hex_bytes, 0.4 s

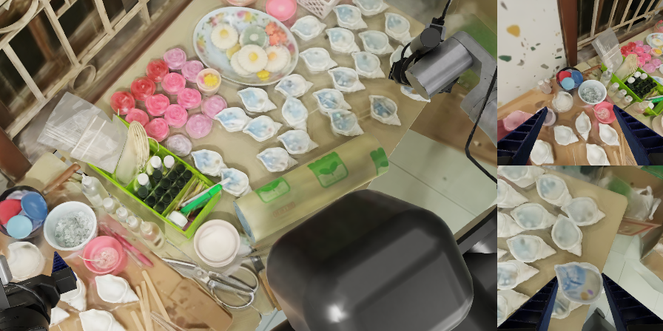R 366 1221 651, 8 90 43, 97 3 -24, 64. L -379 1047 206, -25 60 76, 94 -3 33, 103. Camera 1302, 0 94 35, 100 0 0

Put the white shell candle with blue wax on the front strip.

7848098EC8037FC7FC8A7800800800800800800000
